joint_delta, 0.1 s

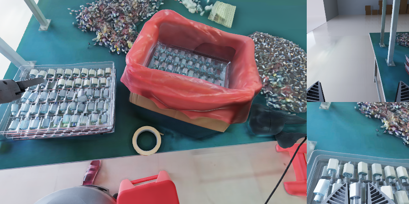R joints -31 13 -16 -91 7 -68 -30, 686 -78 125, 71 -9 -70, 2 -99 15, 27. L joints 128 -4 -9 -164 -5 16 -5, 341 273 276, 94 3 -35, 2 -100 -3, 119. Camera 365 -429 547, 45 -10 -89, -10 -99 6

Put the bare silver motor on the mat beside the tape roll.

R505496501513500511504501
